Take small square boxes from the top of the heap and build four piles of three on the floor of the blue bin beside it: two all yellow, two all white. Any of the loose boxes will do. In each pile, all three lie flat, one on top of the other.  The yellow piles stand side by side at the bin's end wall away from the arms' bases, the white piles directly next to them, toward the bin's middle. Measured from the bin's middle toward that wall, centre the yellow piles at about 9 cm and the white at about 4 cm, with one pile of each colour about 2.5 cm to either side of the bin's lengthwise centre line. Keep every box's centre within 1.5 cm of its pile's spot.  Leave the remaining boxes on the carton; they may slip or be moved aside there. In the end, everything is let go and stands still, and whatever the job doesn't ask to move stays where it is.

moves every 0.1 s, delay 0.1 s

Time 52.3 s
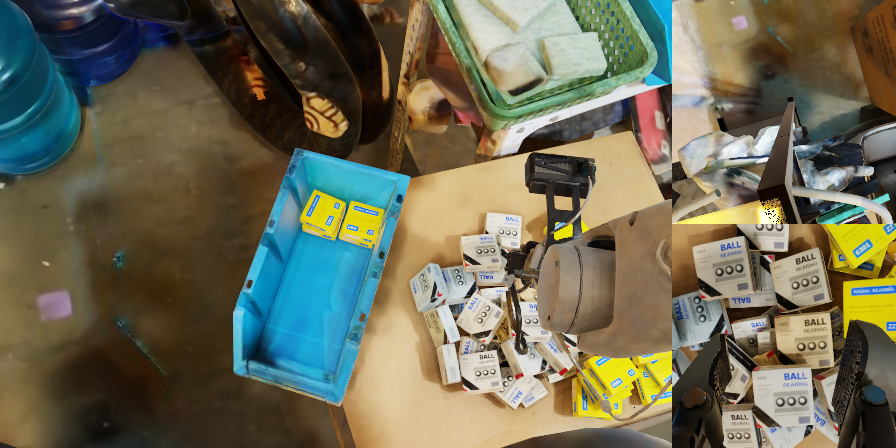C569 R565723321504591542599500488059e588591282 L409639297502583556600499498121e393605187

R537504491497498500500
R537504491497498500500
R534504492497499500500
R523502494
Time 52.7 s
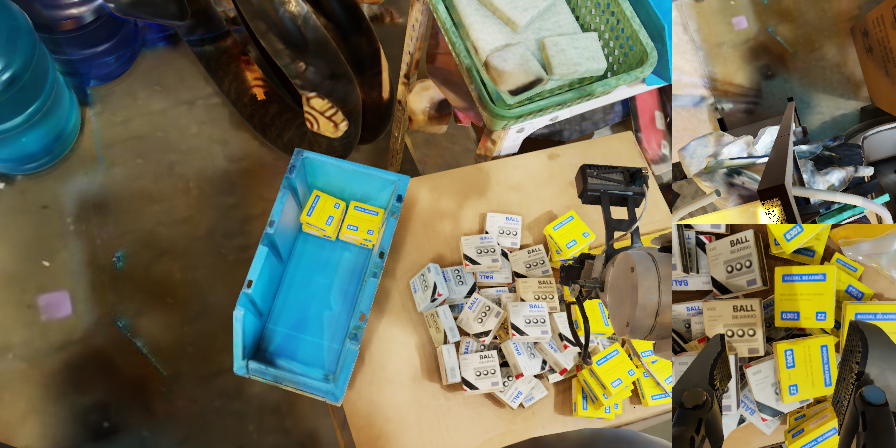C569 R579725318502592538600501493059e595590279 L409639297502583556600499498121e393605187

R518501496499500500500
R516501496
R517501496499499500500
R513501496
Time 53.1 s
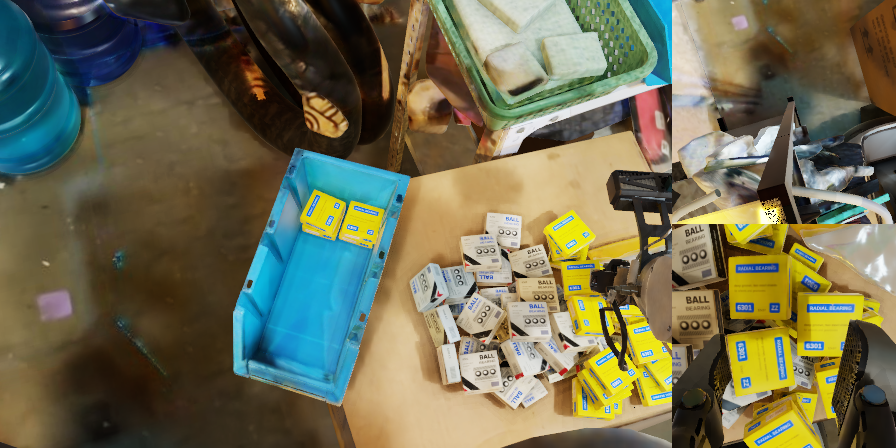C569 R587725316502593537600501493059e598589278 L409639297502583556600499498121e393605187

R511501497
R509500498
R508500498
R507500498
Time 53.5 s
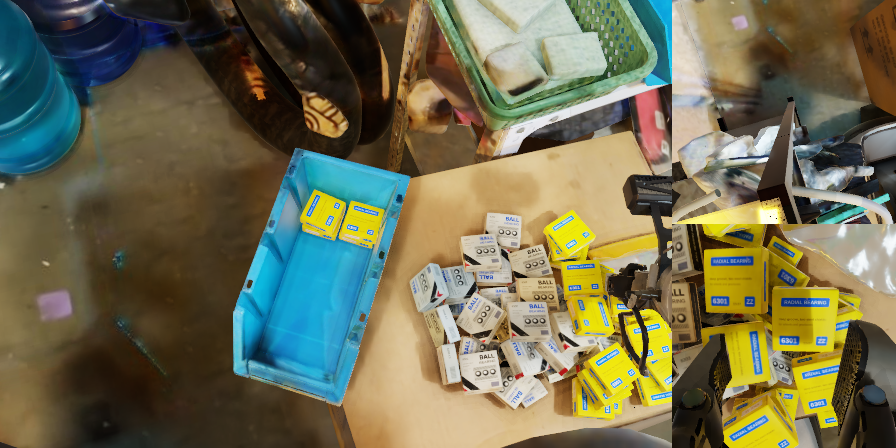C569 R591726315502593537600501494059e599589277 L409639297502583556600499498121e393605187

R506501498
R507500498
R504500499
hold
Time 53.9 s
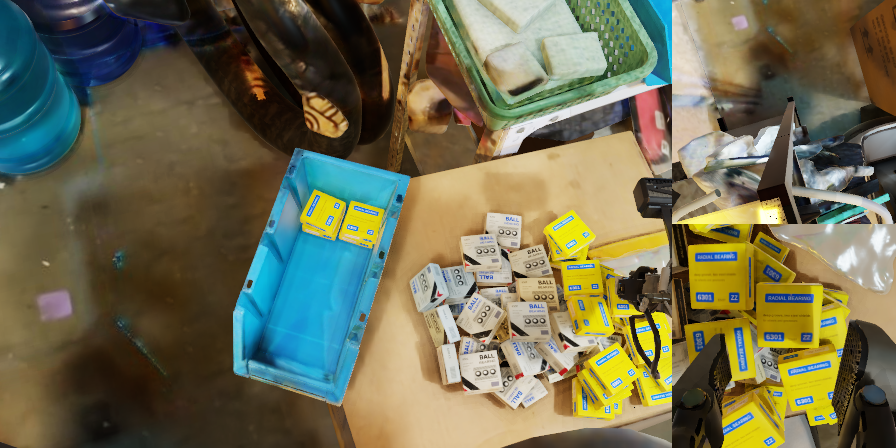C569 R594726314502593536600501494059e600589277 L409639297502583556600499498121e393605187

hold
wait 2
R500514502507500501500
R500529504514500501500
R501530495507501500500
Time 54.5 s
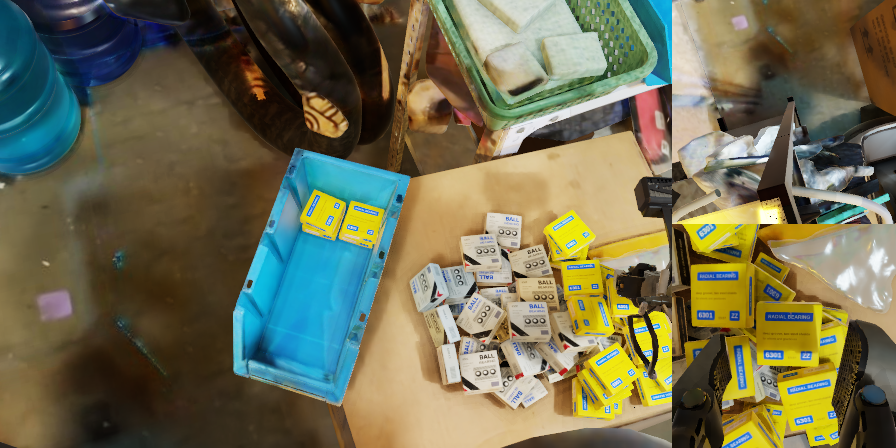C569 R594728317501589545600502494059e601592279 L409639297502583556600499498121e393605187

R501521493
R500511500
R501510501
R501508501
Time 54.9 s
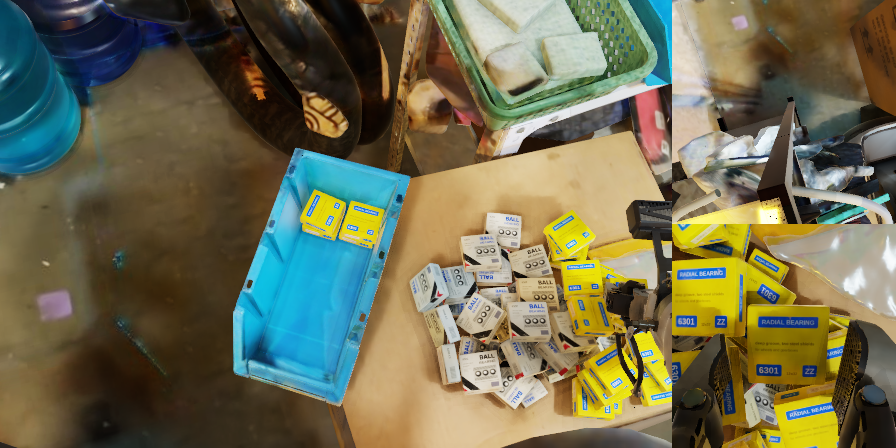C569 R594736316501588548600502494059e603601283 L409639297502583556600499498121e393605187

R501506501
R500504500499500500460
R501502500499500500460
R500501499500500500460
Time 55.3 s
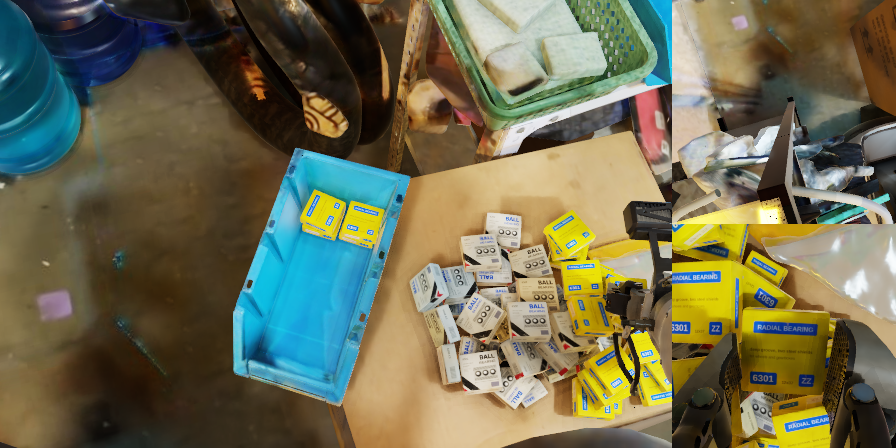C569 R594738316501588548600502494047e603603284 L409639297502583556600499498121e393605187

R500501499500500500460
R500501499500500500460
R500493499
R500485498
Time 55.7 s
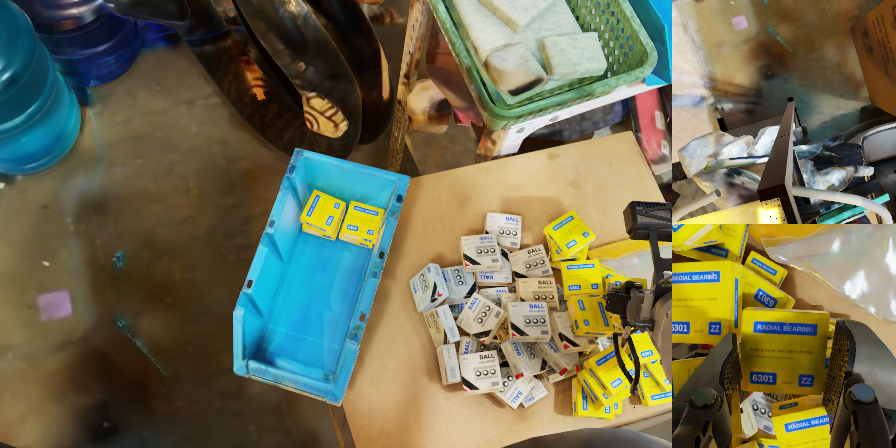C569 R594737316501588548600502494047e603601283 L409639297502583556600499498121e393605187

R491466502
R481451506
R485465508
R494486506
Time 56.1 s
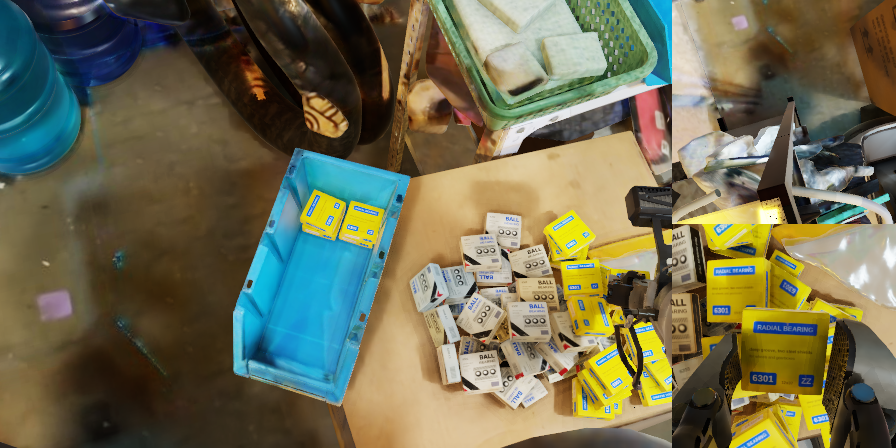C569 R590725316501588547600502494047e601591279 L409639297502583556600499498121e393605187

hold
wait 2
R486498504500501499490
R472498508501502499490
R464498510501501499490
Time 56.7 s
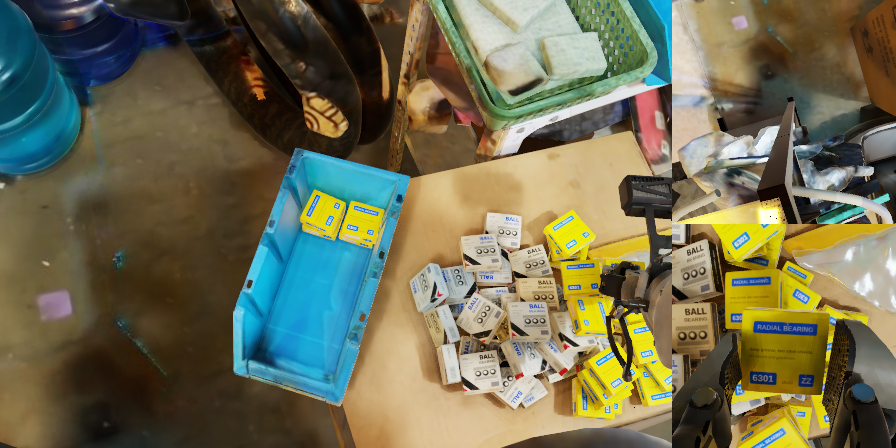C569 R586723318503588548600501492047e599589278 L409639297502583556600499498121e393605187

R465497510501502498490
R463496511502502498490
R462496511
R463496510501501499490
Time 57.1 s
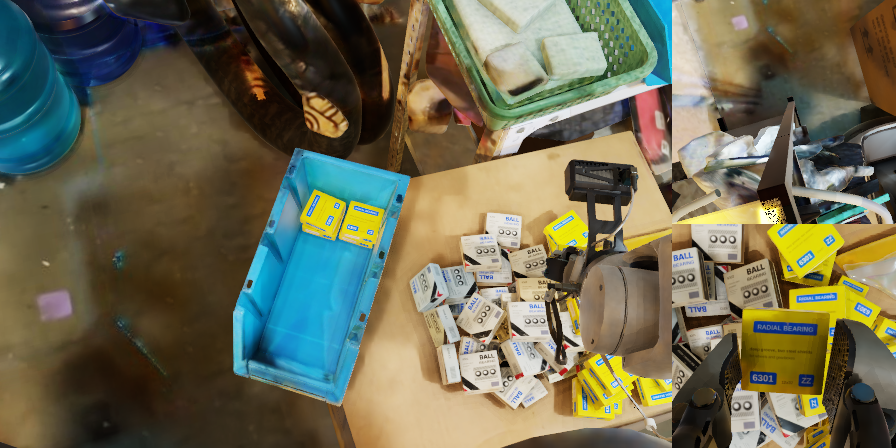C569 R572721322507587549599498488047e591591281 L409639297502583556600499498121e393605187

R464495510502503498490
R463495510502503498490
R462496510502502498490
R462495511502502498490
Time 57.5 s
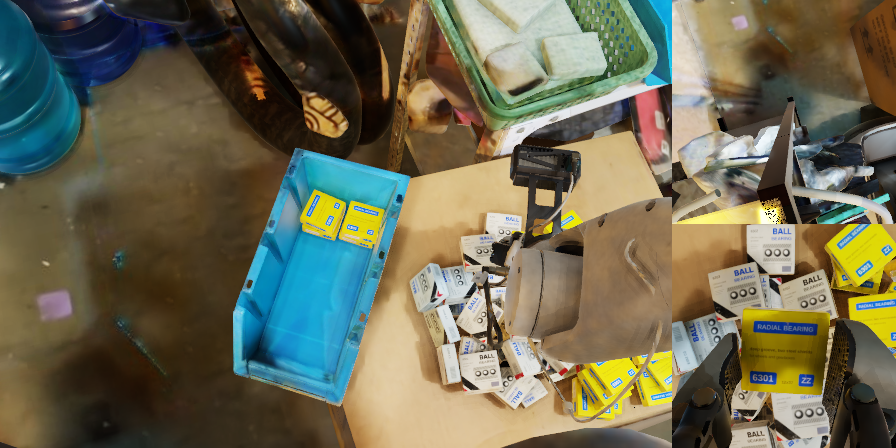C569 R558719325513586550598496483047e582593283 L409639297502583556600499498121e393605187

R463495510502503497490
R463495511502503497490
R462496511502502498490
R463496511502502498490
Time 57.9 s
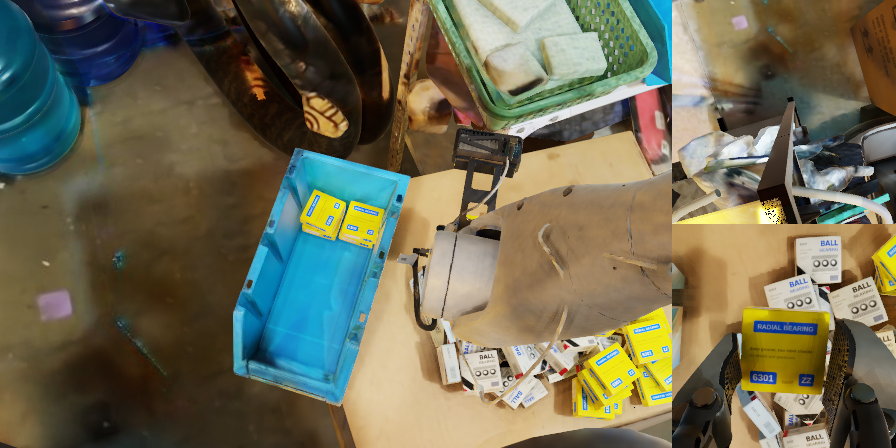C569 R544717329519584550597492477047e571595284 L409639297502583556600499498121e393605187

R463497510502503498490
R462497510502503498490
R463497510502502498490
R463498510502502498490e464511491
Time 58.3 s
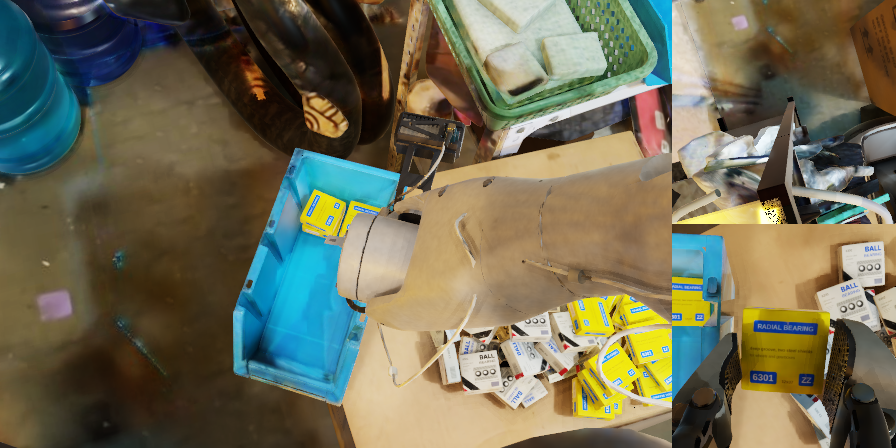C569 R530716333524583551595489472047e559600283 L409639297502583556600499498121e393605187

R463499510502502498490e464513490
R465499510502501498490
R477500506
R481502504501501500490
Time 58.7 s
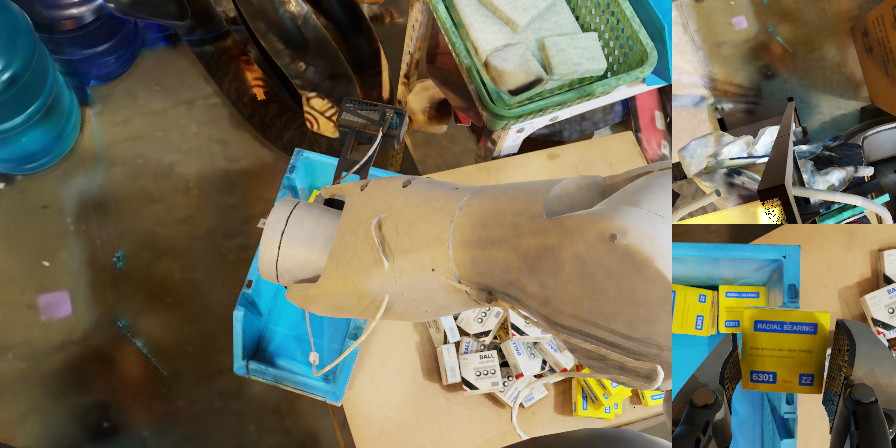C569 R517715337528581552594487469047e547605281 L409639297502583556600499498121e393605187

R483503504
R483503504
R486503503
R489502503
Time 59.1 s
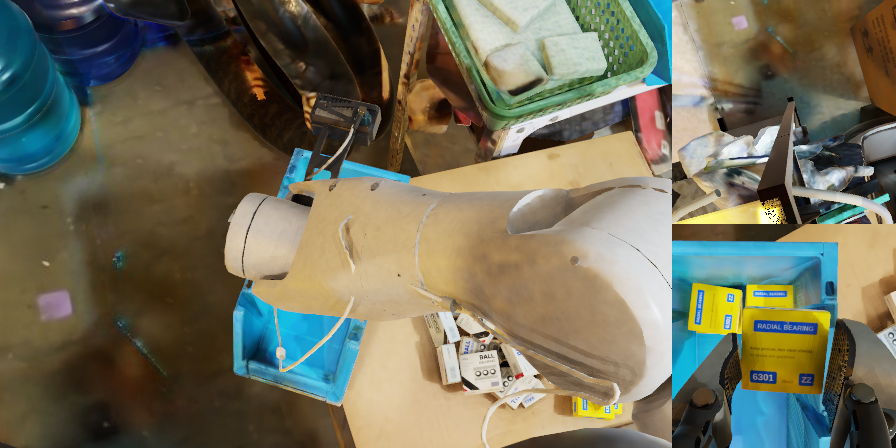C569 R511716339529581552594487468047e543609280 L409639297502583556600499498121e393605187

R491501503
R492501502500501499490
R492501502
R492502502
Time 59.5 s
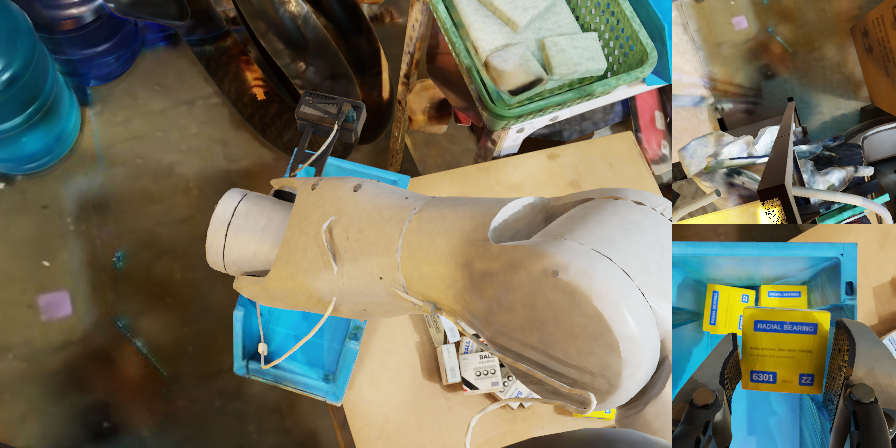C569 R507716340530580552594486468047e541612279 L409639297502583556600499498121e393605187

R493502502
R496501502
hold
hold
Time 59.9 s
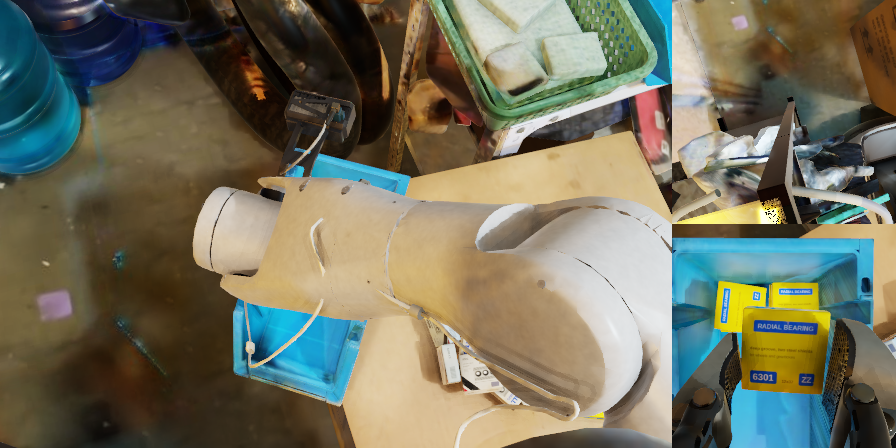C569 R505717340530580551594486467047e540614279 L409639297502583556600499498121e393605187

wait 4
R501502501
R501504502
R504517506494499499490
R507529509489498497490
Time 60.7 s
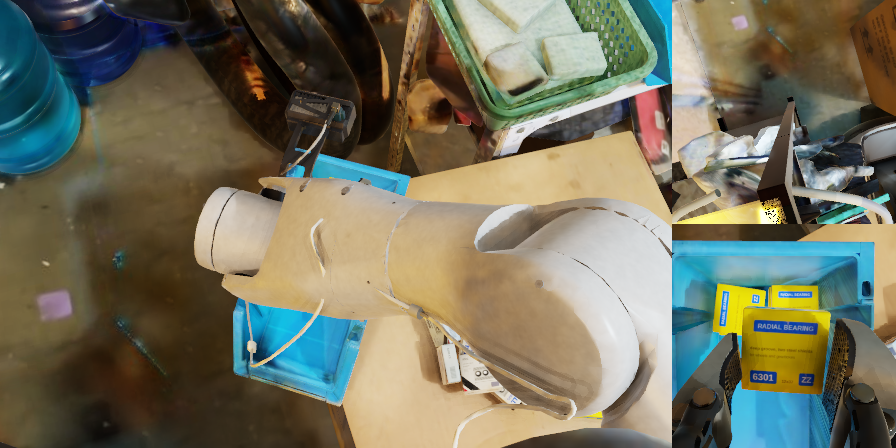C569 R505718341530581551594485469047e539616279 L409639297502583556600499498121e393605187

R511535511489499497490
R506536508493499498490
R502536504497500499490
R500530501
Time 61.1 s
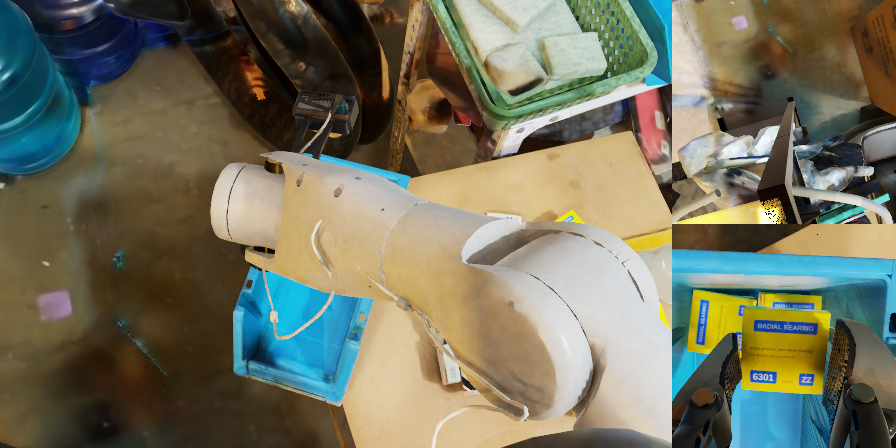C569 R508731345532586541594478473047e538629279 L409639297502583556600499498121e393605187

R500522500
R500513501
R500509500
R499504500500500500514
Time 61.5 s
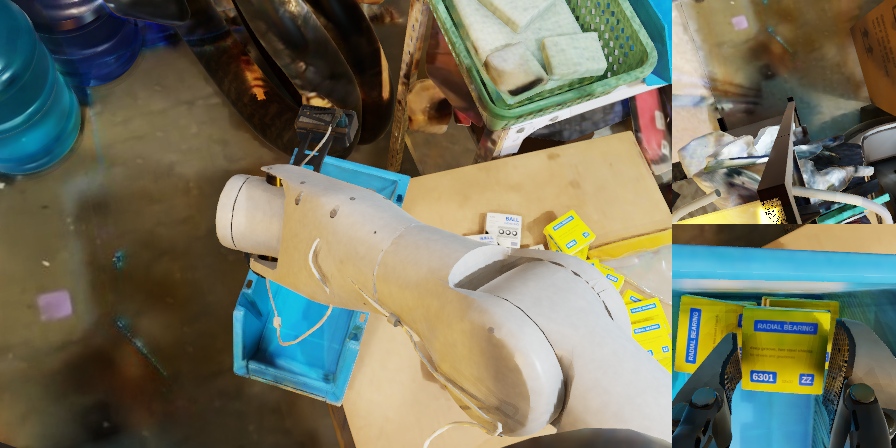C569 R508739345532586540594478473047e537638278 L409639297502583556600499498121e393605187

R499502500500500500513
R500501500500500500511
hold
hold
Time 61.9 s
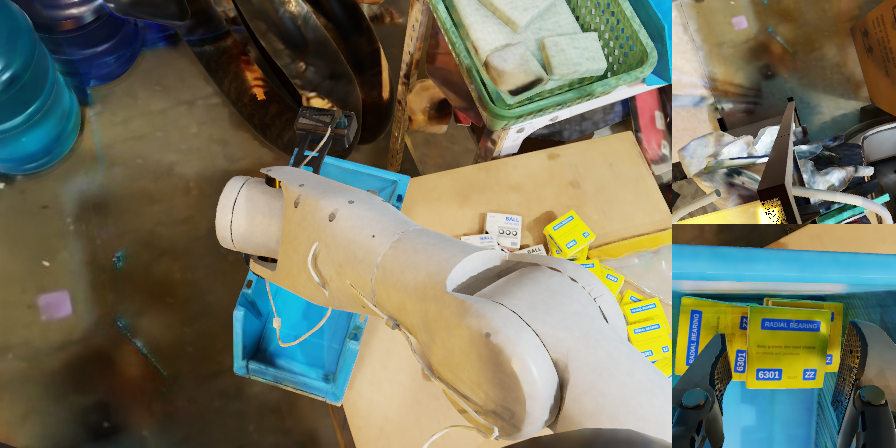C569 R508740345532586540594478473058e536639277 L409639297502583556600499498121e393605187

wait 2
R502501501499501498494
R505501502500503496494
R504499503502502496484
R503498501502501496487
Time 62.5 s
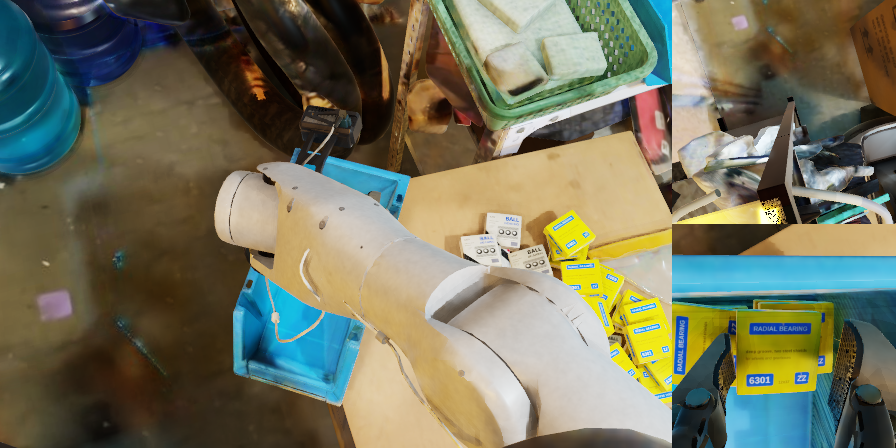C569 R510741345536585538592475470052e534641275 L409639297502583556600499498121e393605187

R503500499500501498484
R502499500500500498490
R501500500500500500495
hold
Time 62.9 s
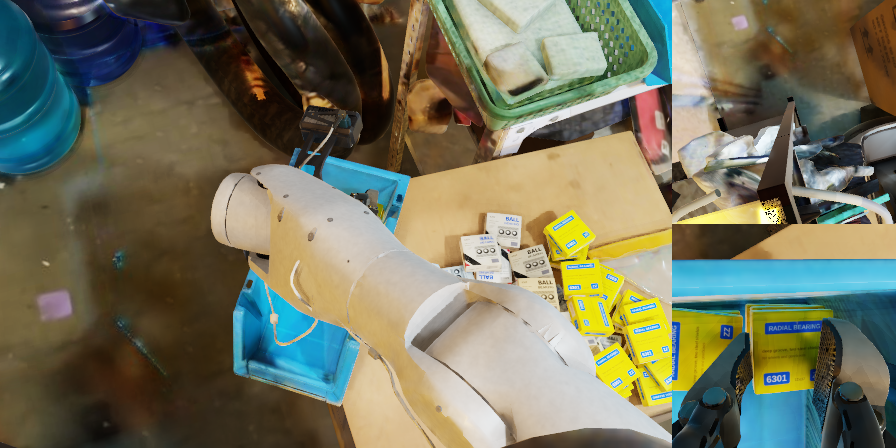C569 R511740345538584538591473469034e532642273 L409639297502583556600499498121e393605187

R498489499
R497479499
R495472501502500501528
R496470501503500502528
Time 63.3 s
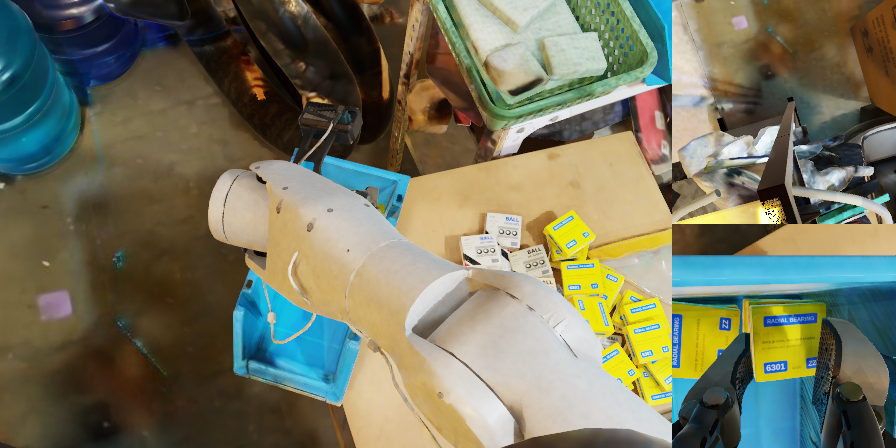C569 R511737345538584538591473469034e531638273 L409639297502583556600499498121e393605187

R493466494507499508518
R490462489513499512500
R491460480514499512500
R488461476514498512500e515446494
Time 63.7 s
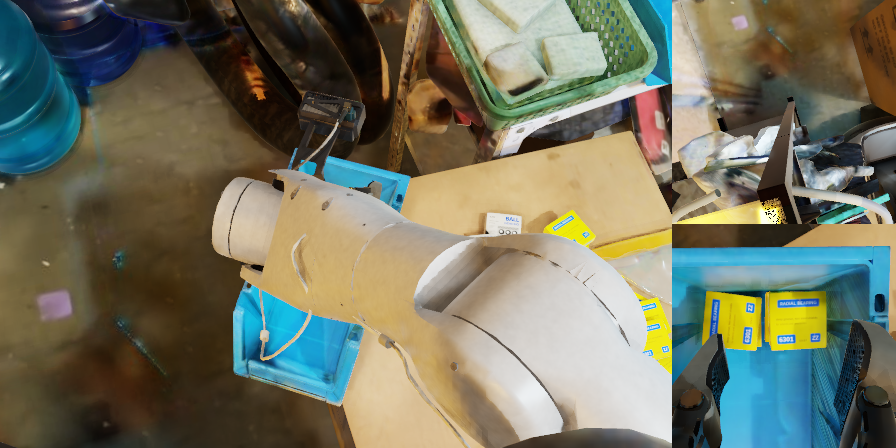C569 R507723342527582550594490467061e532616273 L409639297502583556600499498121e393605187

R493476484507499507500e513471500
R498493492
hold
hold
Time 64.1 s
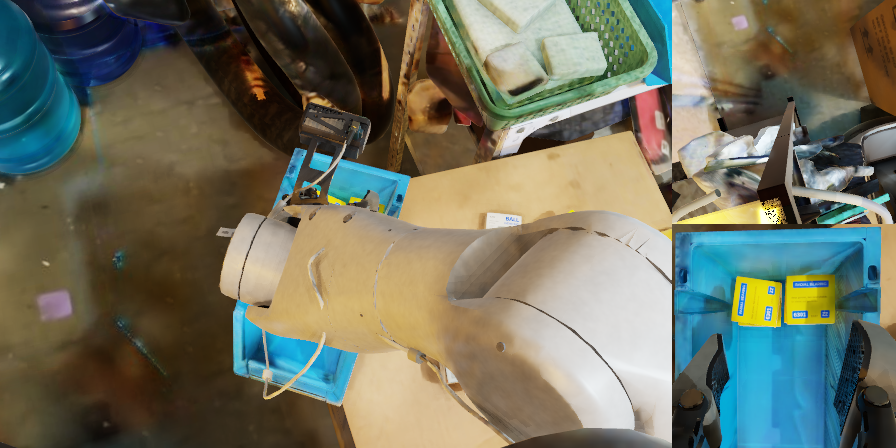C569 R505715337520579558595500468061e535604272 L409639297502583556600499498121e393605187

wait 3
R514501495499498501495
R528502490498497503495
R525501493e527489515
R525501494498498501500e534492520
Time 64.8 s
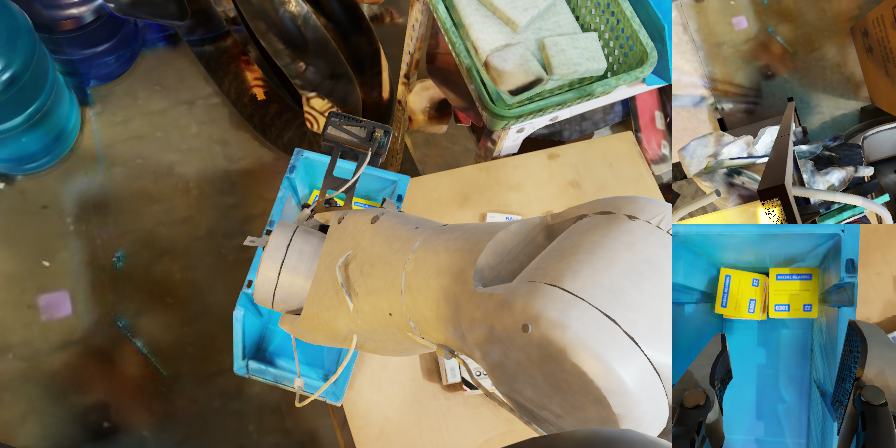C569 R510715335516580557595502470058e540599273 L409639297502583556600499498121e393605187

R529505490496497504500
R537506488495497504500
R537504490495496504500
R538505490495496504500e537488509
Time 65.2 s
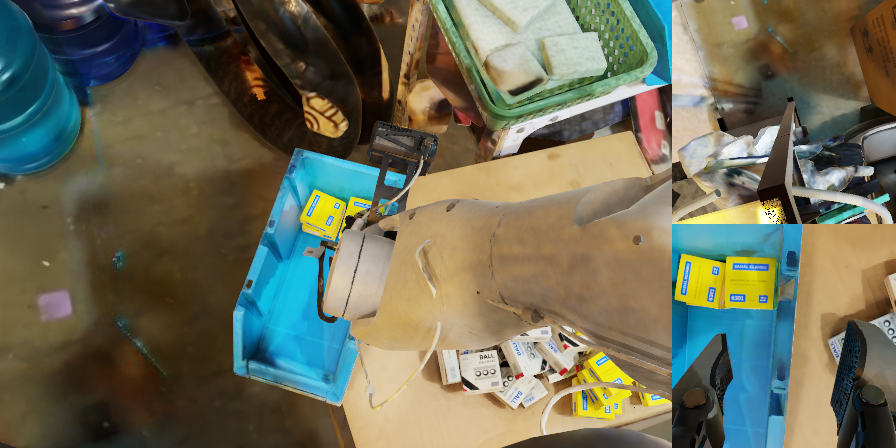C569 R521717331508584554597506476057e552595278 L409639297502583556600499498121e393605187

R538505490495496505500e537491508
R537506489495496505500
R538505489495496505500
R537506489495496505500
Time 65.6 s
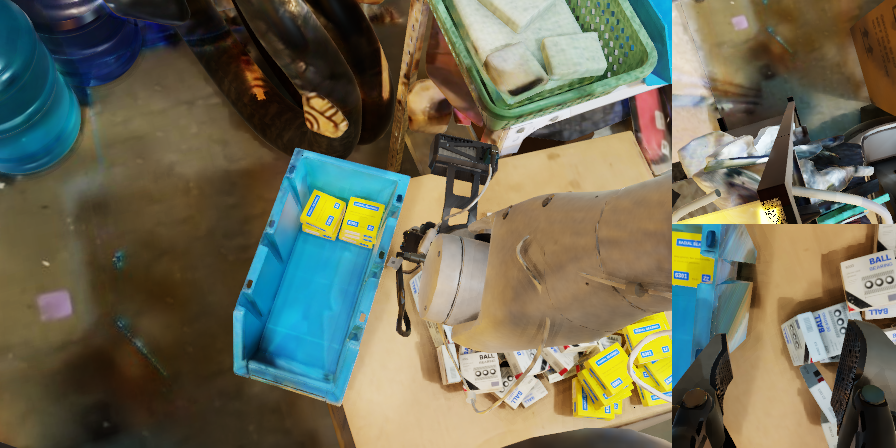C569 R535719326497588548598512483057e566591281 L409639297502583556600499498121e393605187

R538506490495496504500
R537506490495496505500
R537506490495496505500
R538506489495497504500
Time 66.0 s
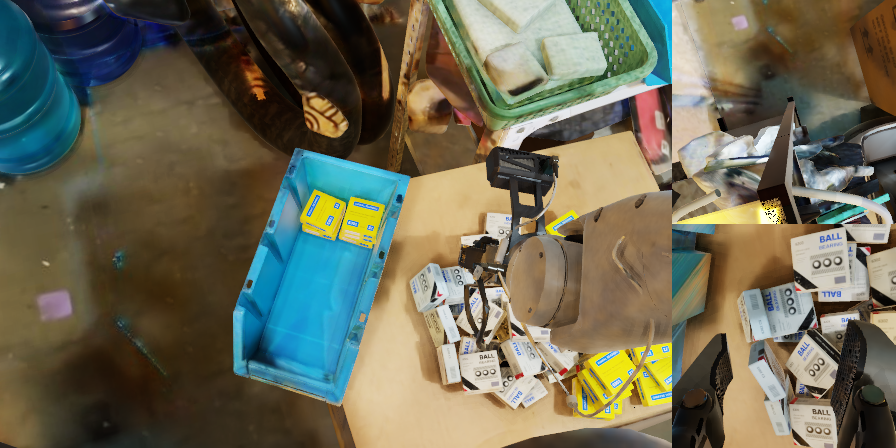C569 R547722322488590542598519489057e577589281 L409639297502583556600499498121e393605187

R538506489495497504500
R537506490496496504500
R538506490496497504500
R537506490496497504500
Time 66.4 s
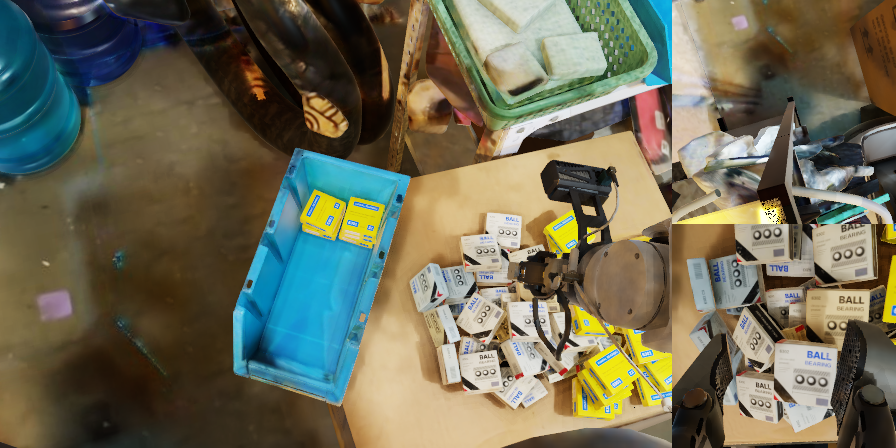C569 R562724317477591534596526495057e588589280 L409639297502583556600499498121e393605187

R535505491497497503500
R524503496
R519502497499500501500
R517501496
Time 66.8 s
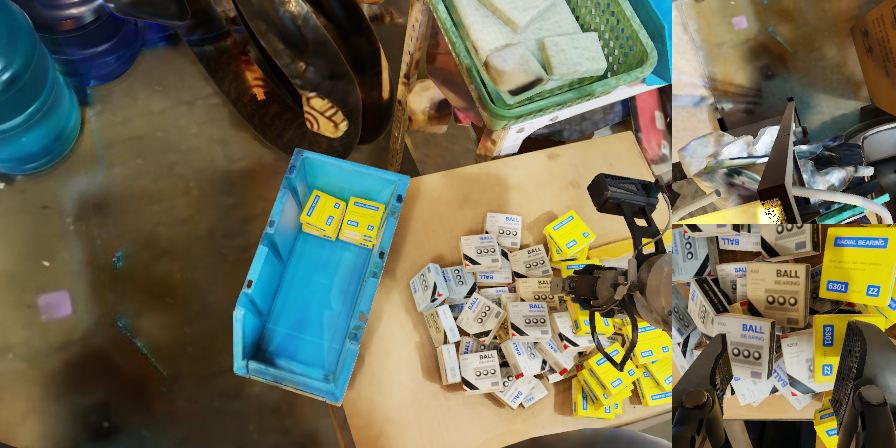C569 R573726313472592529595530497057e595590279 L409639297502583556600499498121e393605187

R519501496499500500500
R515501497
R512501499
R510500499500499500500
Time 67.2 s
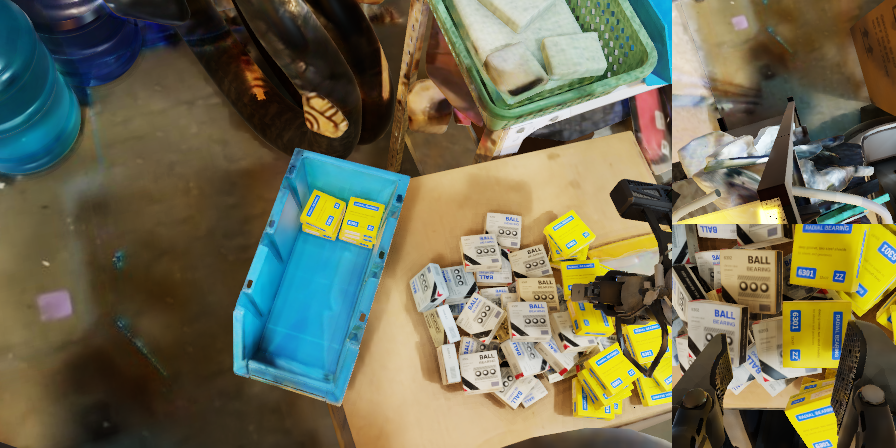C569 R579726311471592528595531497057e598590279 L409639297502583556600499498121e393605187

R509500499
R509501499
R508501499500500500500
R508500500
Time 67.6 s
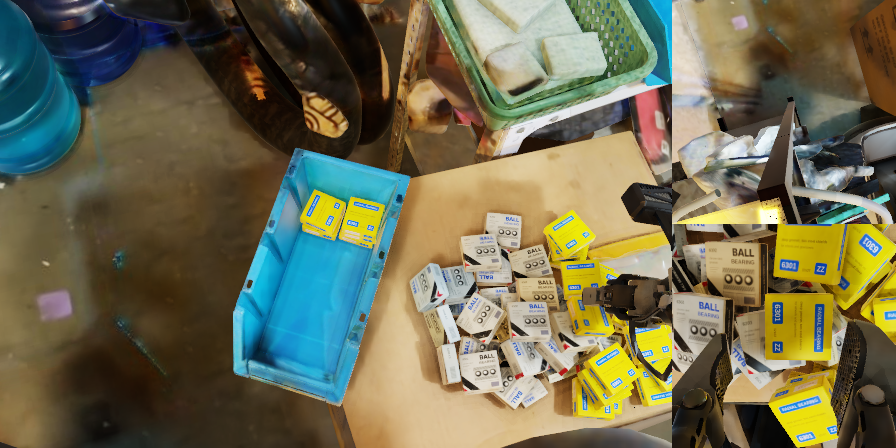C569 R582727310471592527595531498057e599590278 L409639297502583556600499498121e393605187

R506500500
R503500500
hold
hold
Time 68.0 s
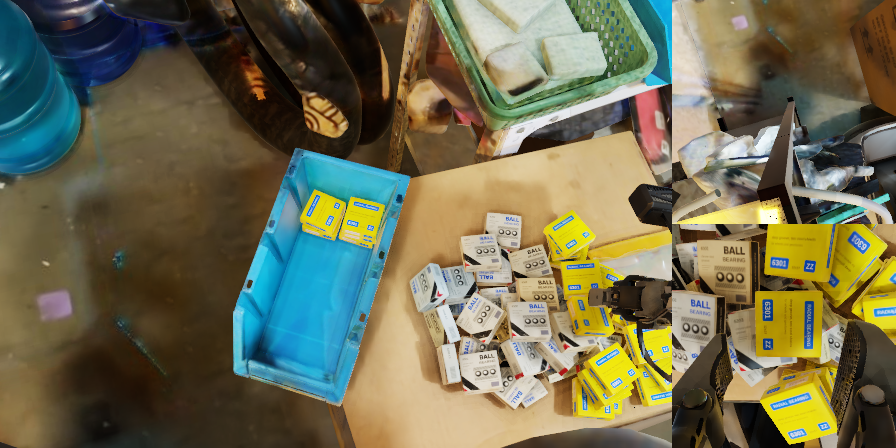C569 R584727310471592527595531498057e600591279 L409639297502583556600499498121e393605187

hold
R497513500
R492527499
R492526495
R495517495
R498511499
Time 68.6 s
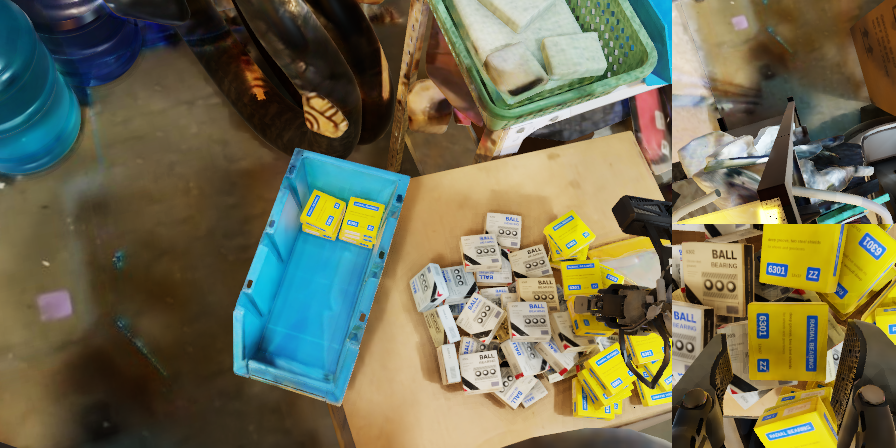C569 R581734309471592527595531498057e599597282 L409639297502583556600499498121e393605187

R498510499
R499508499
R499506499
R500504500500499500460
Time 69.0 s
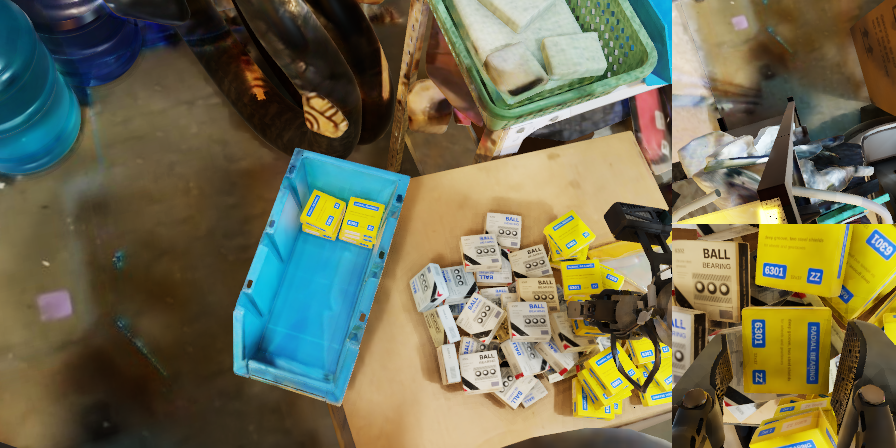C569 R580737309470592527595531498057e599600284 L409639297502583556600499498121e393605187

R500502500500499500460
R500501500500500500460
R500501500500500500460
R500501500500500500460
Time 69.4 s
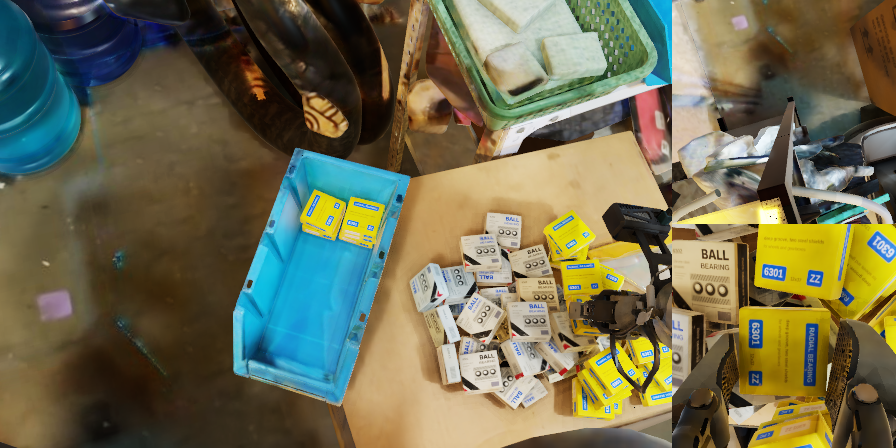C569 R580738309470592527595531499050e599600284 L409639297502583556600499498121e393605187

R501493500
R503485501
R492466505
R482452509
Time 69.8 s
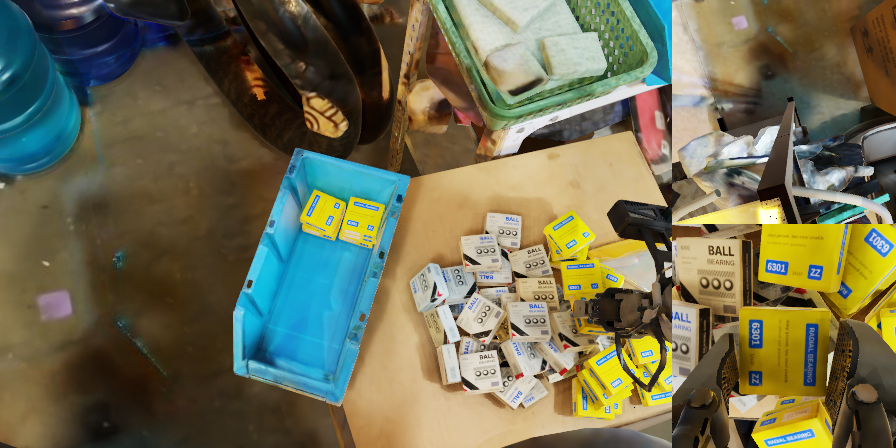C569 R580734309470592526595531498050e599597282 L409639297502583556600499498121e393605187

R485466509
R495487505
hold
hold
